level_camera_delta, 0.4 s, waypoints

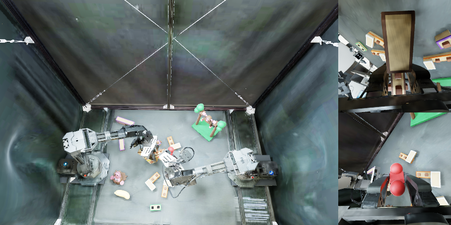R 18 1054 281, -4 66 75, 65 59 -48, 34. L -62 1132 271, 25 87 -43, 30 35 89, 31. Camera 1241, 1 89 45, 100 -2 0

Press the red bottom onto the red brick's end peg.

R507492501500500500466 L500500500500499500469
